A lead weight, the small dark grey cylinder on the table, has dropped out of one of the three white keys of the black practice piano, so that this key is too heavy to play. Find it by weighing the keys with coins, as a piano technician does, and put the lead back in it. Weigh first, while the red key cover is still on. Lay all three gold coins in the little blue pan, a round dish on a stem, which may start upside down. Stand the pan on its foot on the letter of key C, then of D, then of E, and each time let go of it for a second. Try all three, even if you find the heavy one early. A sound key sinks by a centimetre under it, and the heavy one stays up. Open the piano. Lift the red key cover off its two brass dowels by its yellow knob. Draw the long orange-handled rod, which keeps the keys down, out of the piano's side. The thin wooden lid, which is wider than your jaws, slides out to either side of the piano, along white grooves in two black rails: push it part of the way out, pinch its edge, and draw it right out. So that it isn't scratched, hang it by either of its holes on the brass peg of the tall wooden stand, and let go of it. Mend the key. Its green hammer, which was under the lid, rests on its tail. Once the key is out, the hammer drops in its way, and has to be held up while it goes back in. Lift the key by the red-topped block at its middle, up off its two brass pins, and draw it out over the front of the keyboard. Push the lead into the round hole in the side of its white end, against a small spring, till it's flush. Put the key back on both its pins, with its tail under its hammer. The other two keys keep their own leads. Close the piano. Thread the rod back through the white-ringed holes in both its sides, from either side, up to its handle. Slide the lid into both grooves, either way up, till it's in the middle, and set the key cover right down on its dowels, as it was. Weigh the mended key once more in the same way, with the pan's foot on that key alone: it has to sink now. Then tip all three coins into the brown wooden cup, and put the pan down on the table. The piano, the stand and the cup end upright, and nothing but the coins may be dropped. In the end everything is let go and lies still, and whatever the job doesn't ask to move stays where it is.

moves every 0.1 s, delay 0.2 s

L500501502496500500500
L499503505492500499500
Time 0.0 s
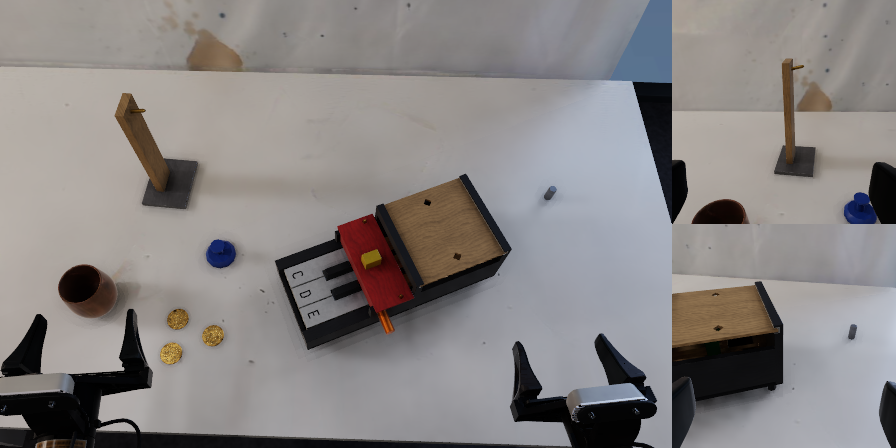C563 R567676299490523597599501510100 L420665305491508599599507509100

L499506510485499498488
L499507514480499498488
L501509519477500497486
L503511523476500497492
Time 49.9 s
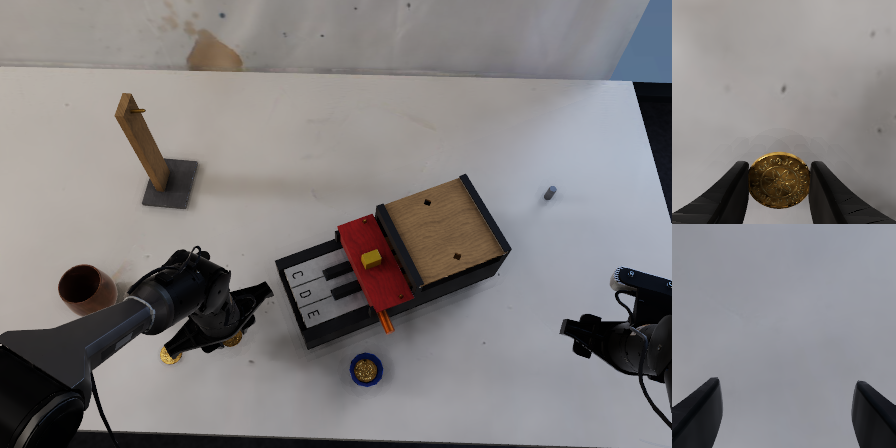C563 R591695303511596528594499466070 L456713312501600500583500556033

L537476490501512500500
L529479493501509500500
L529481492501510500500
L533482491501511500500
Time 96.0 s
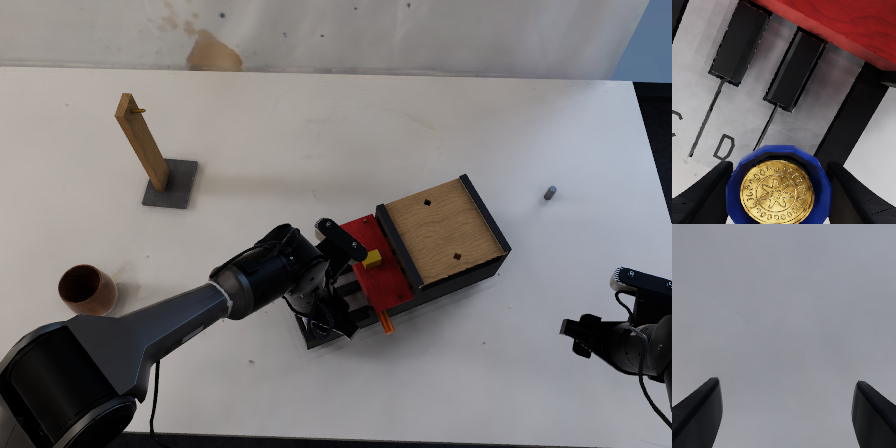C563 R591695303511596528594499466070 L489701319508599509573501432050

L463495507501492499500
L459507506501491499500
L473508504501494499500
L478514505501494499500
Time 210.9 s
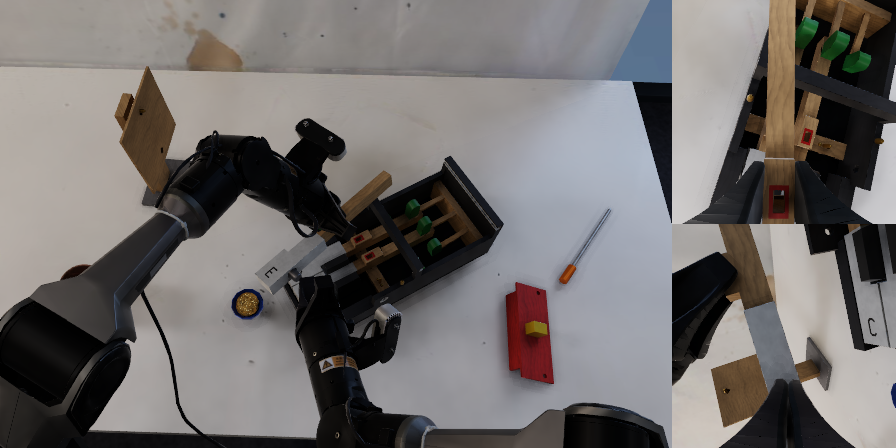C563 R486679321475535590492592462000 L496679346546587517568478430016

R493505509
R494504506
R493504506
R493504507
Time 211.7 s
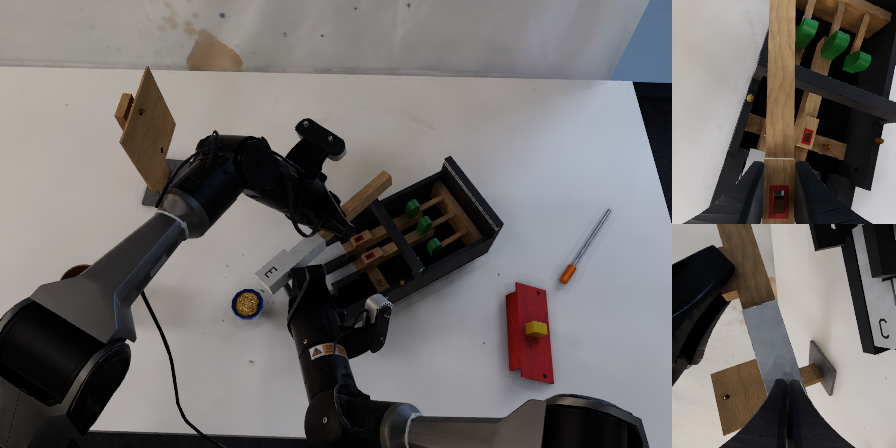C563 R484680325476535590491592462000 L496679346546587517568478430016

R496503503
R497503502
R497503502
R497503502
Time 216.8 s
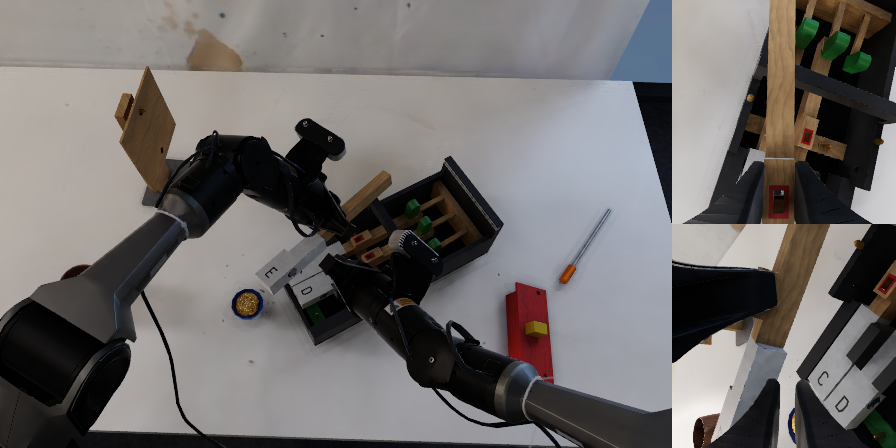C563 R498679328451553570563576486009 L496679346546587517569478431016

R527507511504483480500
R527505513504484479505
R526501516504484479500
R527498518503486478506
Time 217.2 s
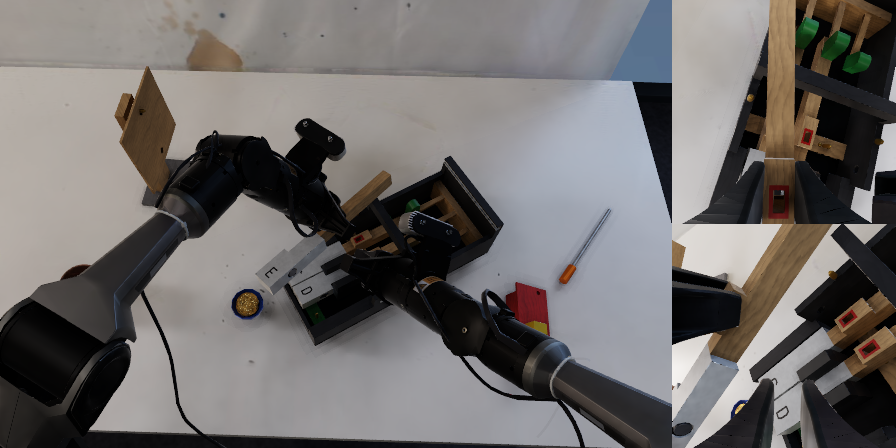C563 R506682331451561562579561503015 L496679346546587517569478431016

R528499518502487477500
R529503518501489476506
R530506517500490476500
R531508516499491476505
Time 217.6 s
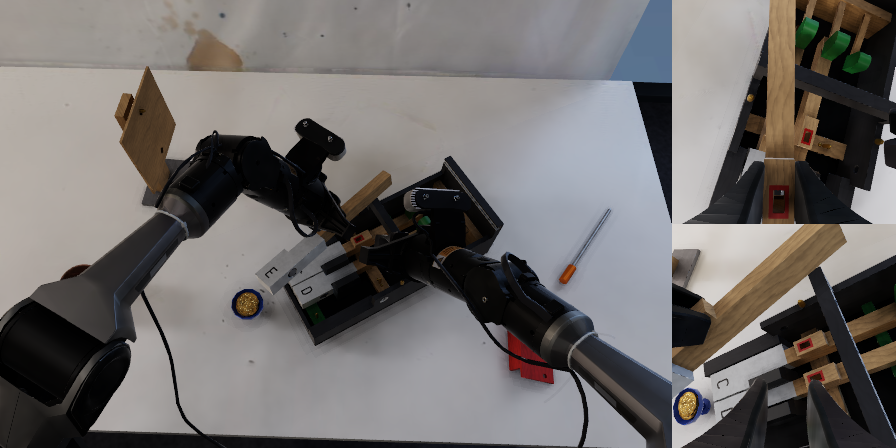C563 R515680337456570556590540520022 L496679346546587517569478431016

R531509516499491476500
R530513515498491476500
R528515514497491476500
R519512509497494483500
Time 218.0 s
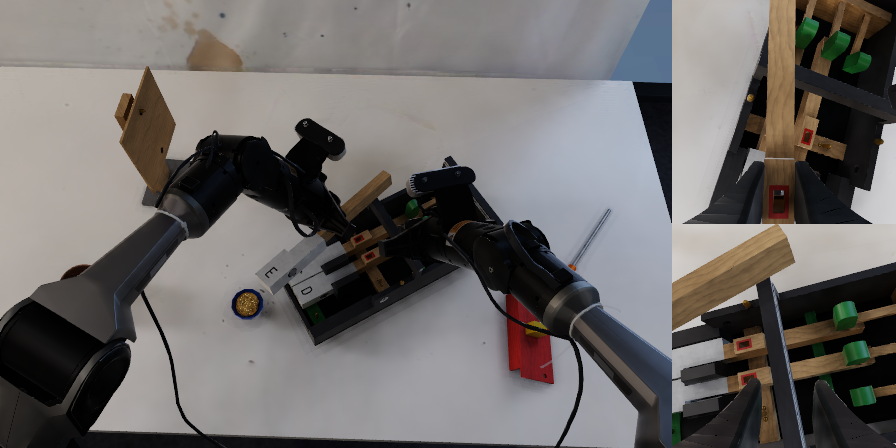C563 R524681342470580552594516530027 L496679346546587517569478431016

R515514506497495485500
R512515505497495486500
R511516505497495486500
R508512503497497490500
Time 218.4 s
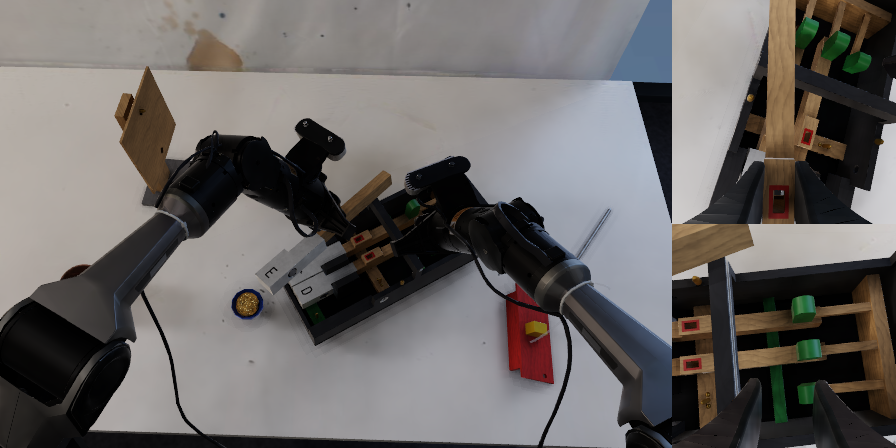C563 R531685345482586547593498538027 L496679346546587517569478431016

R505511502498497492500
R503510501498497493500
R502511501497497492500
R501511501497497492500
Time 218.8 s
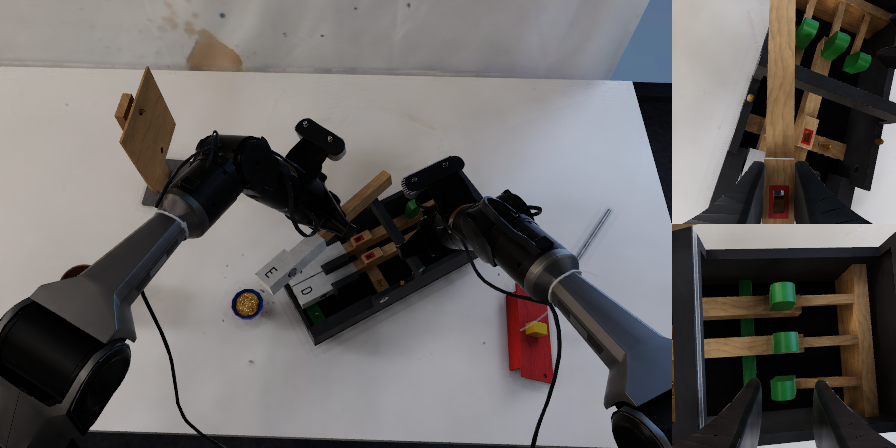C563 R534688346491589544590489542027 L496679346546587517569478431016

R501511501497497493500
R501509500498498494500
R501508500498498496500
R499505499499499497500
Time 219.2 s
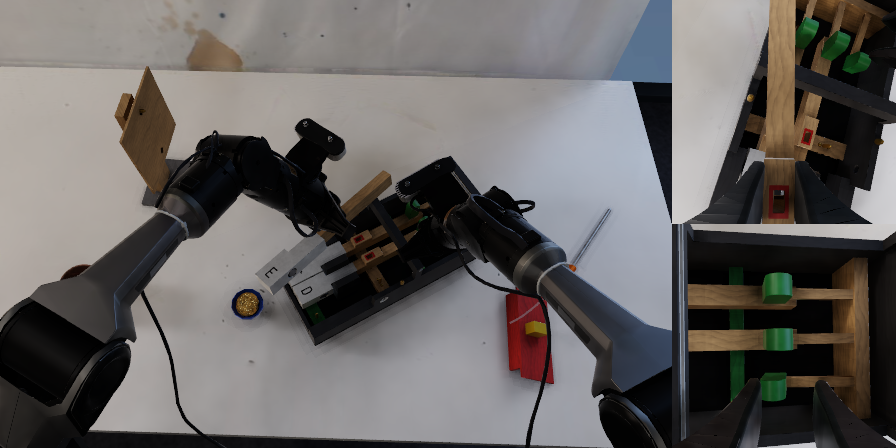C563 R535691347496591542588483545027 L496679346546587517569478431016

R499504499
R499503499
R498503499
R498503499
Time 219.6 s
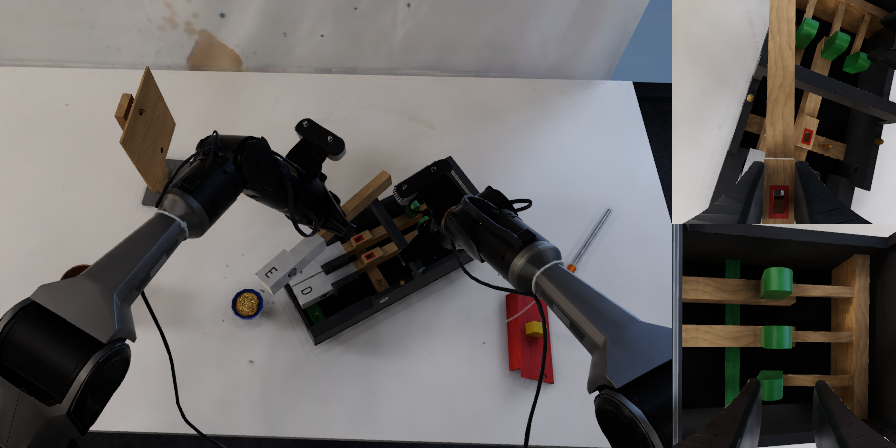C563 R536692347498591541586480547027 L496679346546587517569478431016

R498503499
R498503499
R498503499
R499503499
R499502499
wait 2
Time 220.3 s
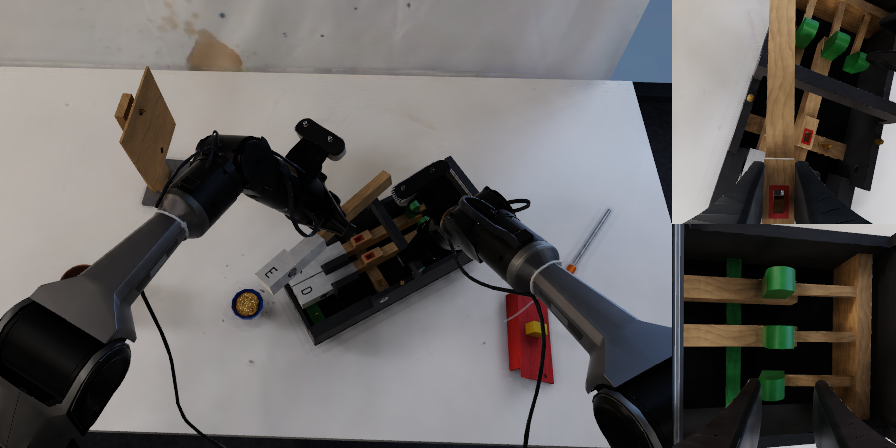C563 R535692347499591541586480547027 L496679346546587517569478431016

L494499486502503503490
L487498473504507506490
L486498471504507506490
L487505469505509508490
L488512467506510509490
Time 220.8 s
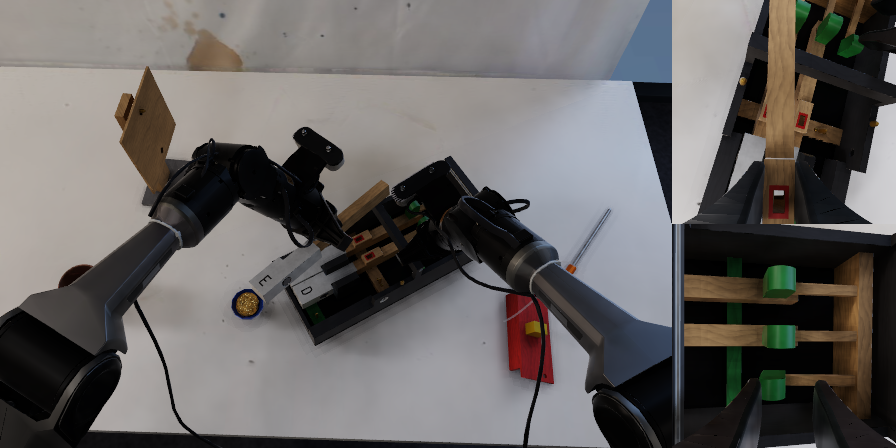C563 R535693347499591541586480547027 L494679341544588516566480428016

L489517467506511510490
L495522472505511510490
L501523480505510509490
L504522485505508507490
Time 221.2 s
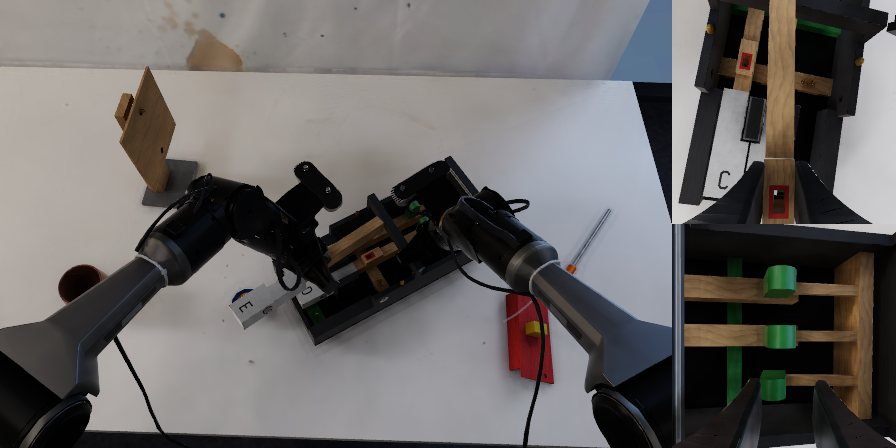C563 R535693347499591541586480547027 L490682330538591515559488420016

L504519489505507506490
L502516492504505505490
L503514496503503503490
L504513500502502502490
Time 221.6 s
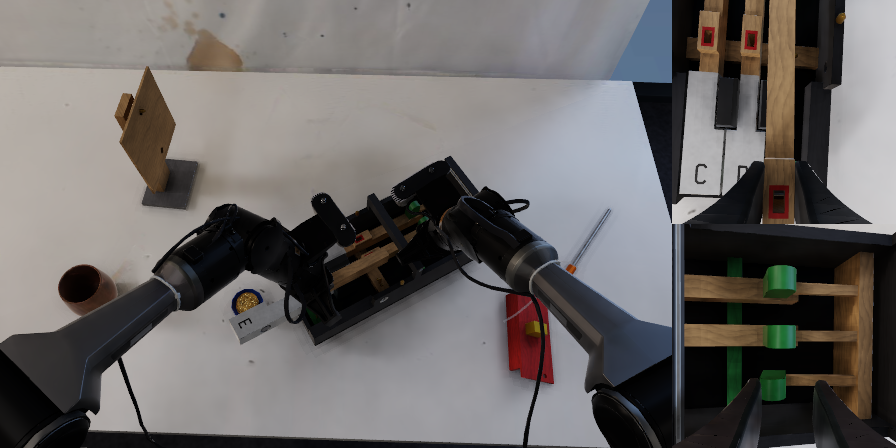C563 R535693347499591541586480547027 L492689324533593515551495414016

L504512502
L504513502
L504512501501501503490
L504512501501501503490
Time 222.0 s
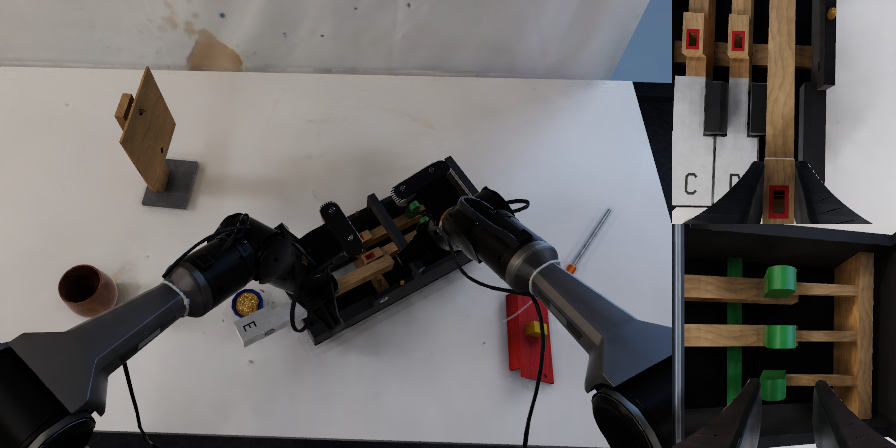C563 R535693347499591541586480547027 L494691323533593516549497413016

L503511502
L502508503
L501505503
L500503503
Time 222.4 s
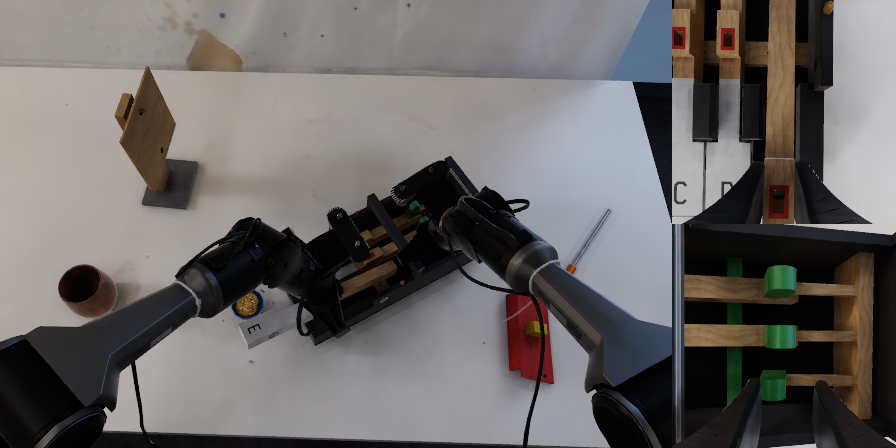C563 R535693347499591541586480547027 L495694322531594515548498412016

L500503503
L500503503
L500503503
L500503503
L499503503
L500502502
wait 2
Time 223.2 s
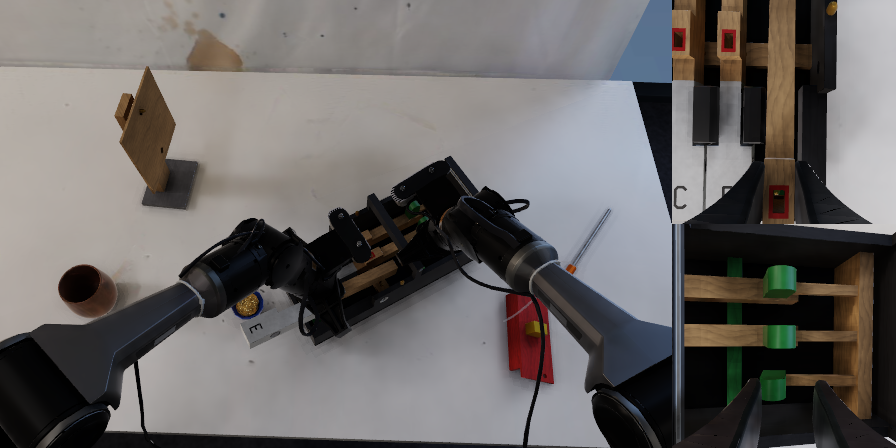C563 R535693347499591541586480547027 L495695323531594516548499412016

hold
R499510501
R498520501499499500500
R498523501
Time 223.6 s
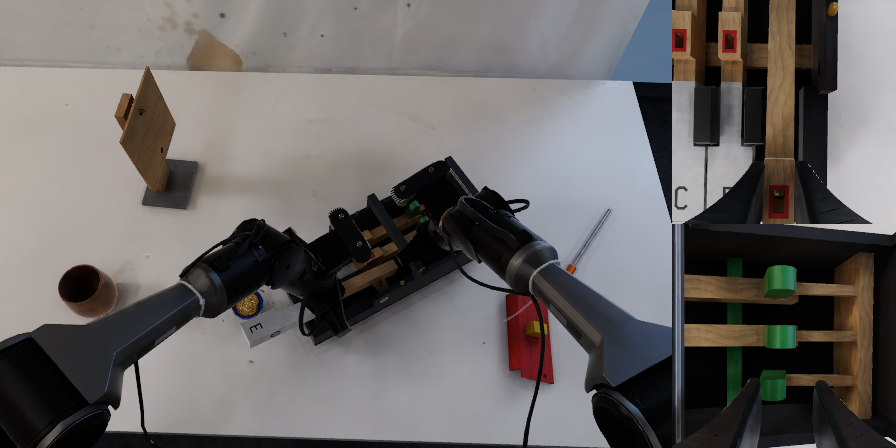C563 R535693347499591541586480547027 L495695323530594516548499412016

R498523500
R499518500
R499514500
R499510500
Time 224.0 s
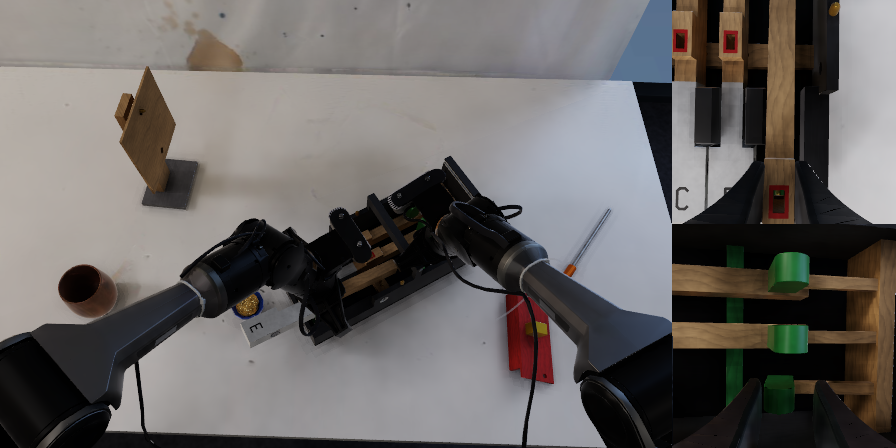C563 R535699347499592539586481547027 L495695323530594516548500412016

R499508500
R499506500
R499504500
R499503500
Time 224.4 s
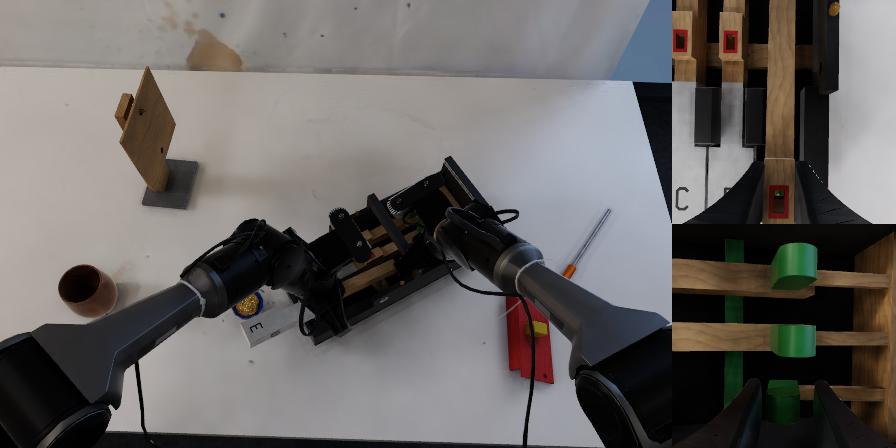C563 R535702347499592539586481547027 L495695323530594516548500412016

R499503500
R499503500
R499502500
R499502500
R499502499
R499502499501500501495
R499502500501500501495
R499502500501500501495
R499501500501499501495
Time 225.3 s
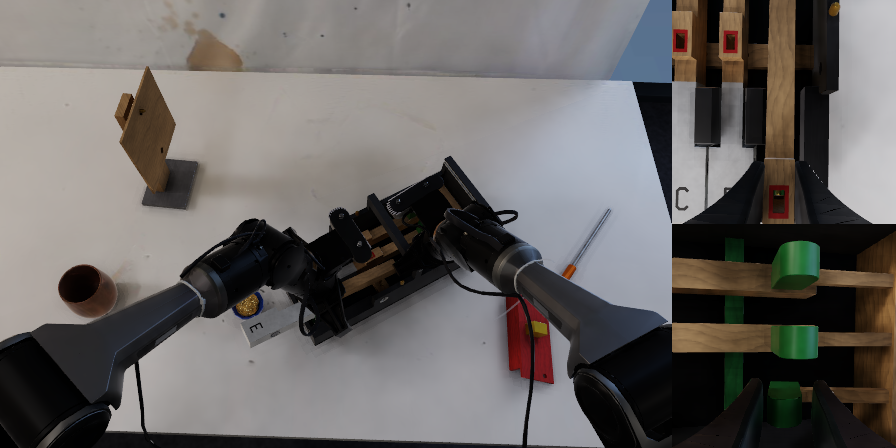C563 R535702347499592539586481547025 L495695323530594516548500412016

R499501499501499501495
R500502499500499501495
R500501500500500501495
R499501500501500501495
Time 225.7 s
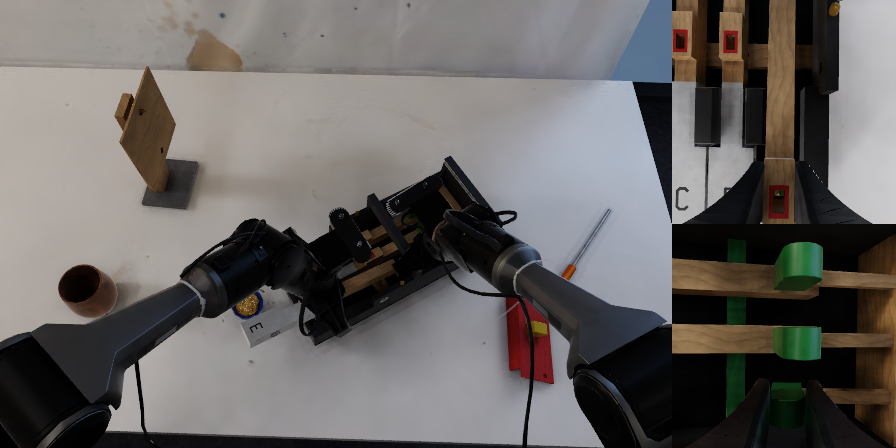C563 R534703347499592540586481547018 L495695323530594516548500412016

R500501500501500501495
R500501500500500501507
R500498500498499505500
R501495500496499509500
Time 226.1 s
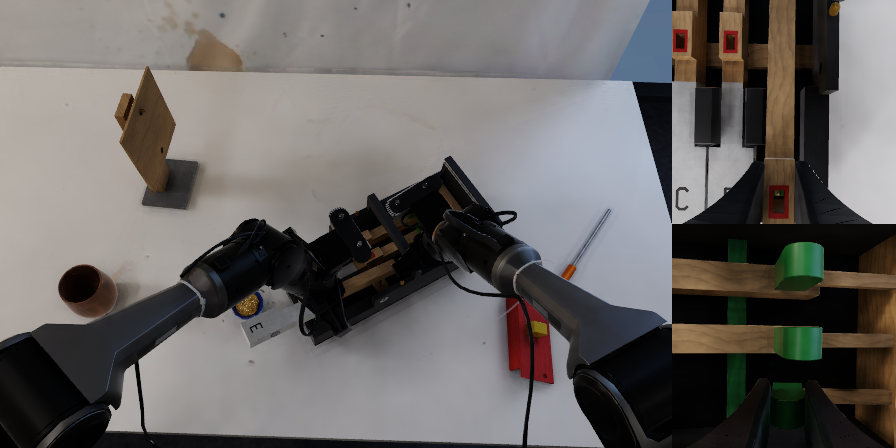C563 R534703347499592540586481547018 L495695323530594516548500412016

R502492501493499513500
R502491501492500514500
R502490501492500514500
R503490501493500514500
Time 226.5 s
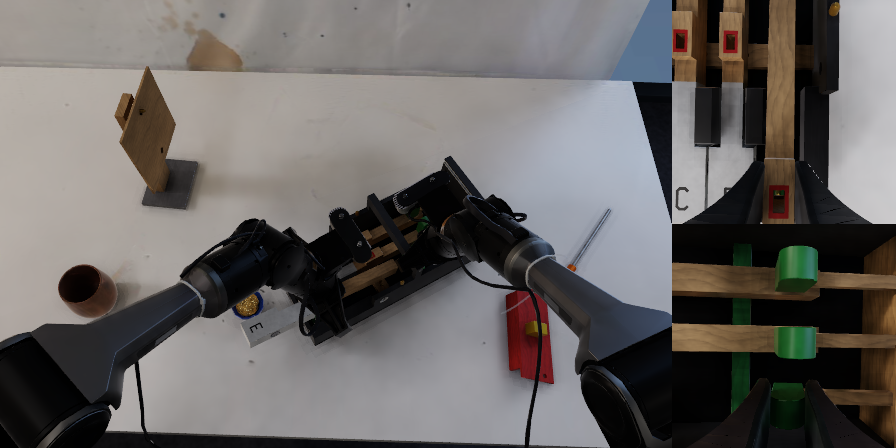C563 R535701347490593535587491549018 L495695323530594516548500412016

R503490501493500515500
R503490502492500515500
R504491502492500514500
R504491502492500514500
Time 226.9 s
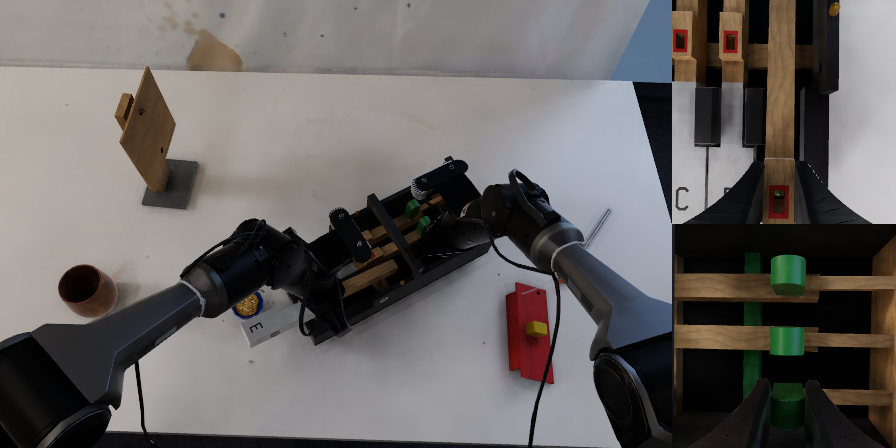C563 R535698347476593528587508548018 L495695323530594516548500412016

R504491502492500514500
R504492502493500513500
R504493502494500511500
R503494502495500509500
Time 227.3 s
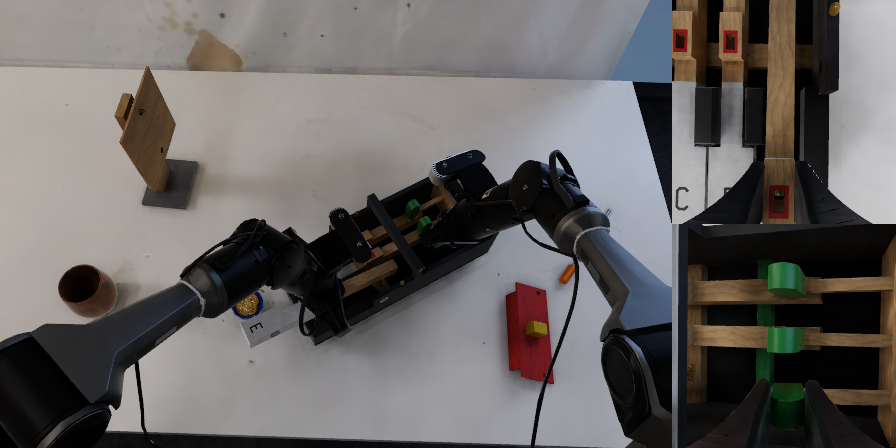C563 R536695348462591520585525547018 L495695323530594516548500412016

R503496502497500507500
R502497502498501506500
R502497502499501505500
R502497502499501504500
